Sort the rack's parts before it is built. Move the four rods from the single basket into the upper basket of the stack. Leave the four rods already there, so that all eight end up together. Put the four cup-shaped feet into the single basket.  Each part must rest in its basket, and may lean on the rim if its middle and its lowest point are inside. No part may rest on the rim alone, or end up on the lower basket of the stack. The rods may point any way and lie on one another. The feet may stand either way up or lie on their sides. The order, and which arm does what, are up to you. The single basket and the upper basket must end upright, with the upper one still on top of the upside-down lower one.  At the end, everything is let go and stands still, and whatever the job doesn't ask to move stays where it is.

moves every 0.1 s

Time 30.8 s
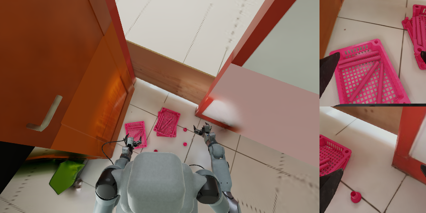C570 R584820332481558580597501523101e598755185 L452821310514557581599499484102e424745165

R496510498497495499460 L501511498497501501460
R491521496495491498460 L501522495494502501460
R490529495493489497460 L502530494493503501460e484508513
R488533494492487497466 L502534493492503501460e482509514
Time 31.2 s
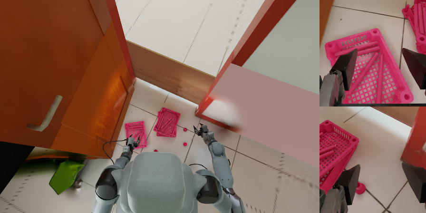C570 R580828331472564572593500536054e604754190 L453830308515564576598499481054e421748169

R489533494492487496478 L502536493492503502469
R490534494492488496489 L502536493493502502482
R488534494493487496500 L502536492492502502494
R489533494493487495500 L502536492492503502500e491511515
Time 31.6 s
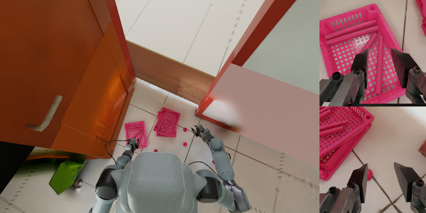C570 R575840329464571560586500551037e609754200 L453843305515571569598499479030e419752173

R490531494493488495500 L502532495493503502500e490510516
R492526496494489495500 L501528494493502502500
R496517497496493497500 L502517496495502501500
R497514498496493497500 L502514498496502501500
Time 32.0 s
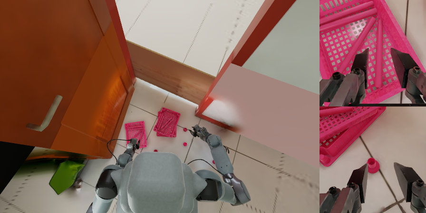C570 R571850327460578547576500565037e612755210 L454854303516578561597500475030e416756179

R496514498496491496500 L501514499495502501500
R497512500496492496500 L502513499495501501500
R498510499496493496500 L501510500496501501500
R499509499497493496500 L502509499496502501500e491504511
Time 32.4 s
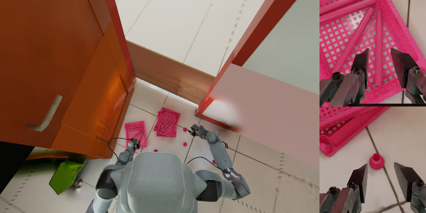C570 R569855327459583538568500573037e614755217 L454858303515582555596500473030e416758183

R499508499497493497500 L501509500496502501500e490504512
R500507499498495498500 L500507500497501501500
R500506500498496497500 L501506500496501501500
R499507499498495497500 L501508499495502502500
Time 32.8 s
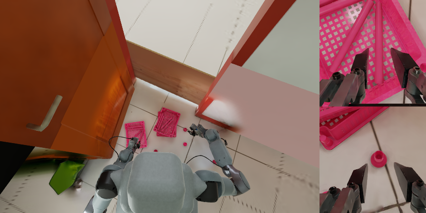C570 R568857327459585532562500578037e614755221 L454861302514585550596501471030e414760186

R499505501499496498500 L502505502497502501500
R501504500 L501503500e492501507
R500502499 Le493499504
hold
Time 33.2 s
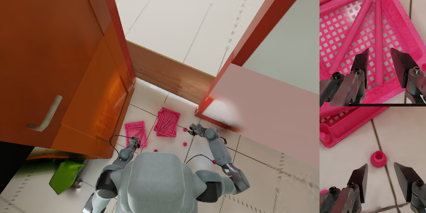C570 R568858327460586531560499580037e614755223 L454862303515586548595501470030e412761189

hold
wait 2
L502509503
L503517506
L503521507
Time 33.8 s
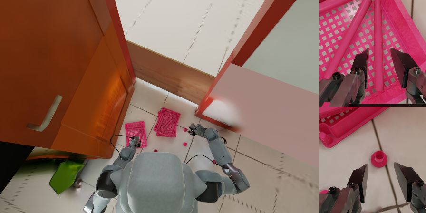C570 R568858327460586531560499580037e614755223 L455866304515586549595501470030e413763191

L503522507
L502519506e498508516
L502515505e496506515
L500510504
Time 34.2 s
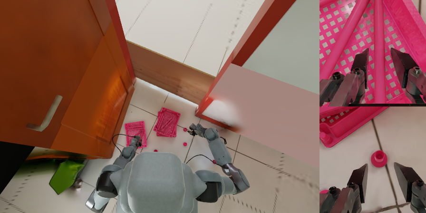C570 R568858327460586531560500580037e614755223 L456873307515586549595501470030e413765196

L501507503
L501504501499500500477
L501501500499500500477
L501500500500500500486
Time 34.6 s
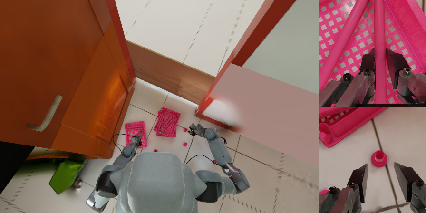C570 R568858327460586531560500580037e614755223 L456874308514587548595501470015e413766198

L501500500500500500492e493498504
L501491500500500500492e489496502
L500482500500500500492
L502468501
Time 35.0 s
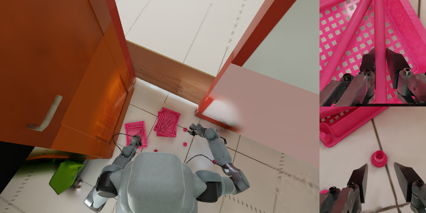C570 R568858327460586531560500580037e614755223 L456870307514587547595501470015e411764198

L501460501
L501472503
L501489503e492496501
Le493498503
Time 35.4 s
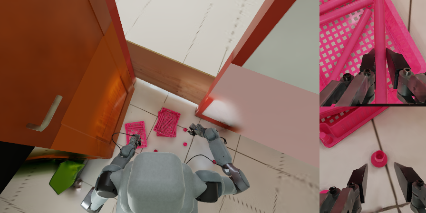C570 R568858327460586531560500580037e614755223 L456862307514587548596501471015e408762196

hold
hold
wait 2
L510494505500501497490
L519488509501501494490
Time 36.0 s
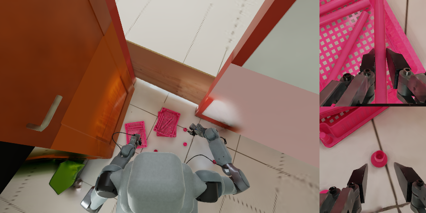C570 R568858327460586531560500580037e614755223 L458861308516587547595499470015e408762197

L524484513502501493490
L526485512501501493490e494503513
L528486514501502494490e493504517
L527487515501502495490
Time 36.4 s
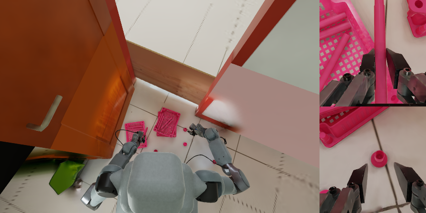C570 R568858327460586531560500580037e614755223 L469854313526584548594489468015e407764202

L530492514501501494490
L531495514501501493490e501508519
L530499513500502493490e498507522
L527501515501502495490
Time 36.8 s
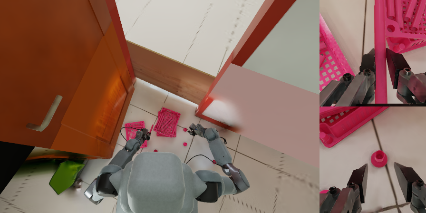C570 R568858327460586531560500580037e614755223 L482852319535580549592481466015e408767209

L530502514500501494490
L531502513500502493490e503508523
L529501514500502494490e499506526
L526502514500503495490
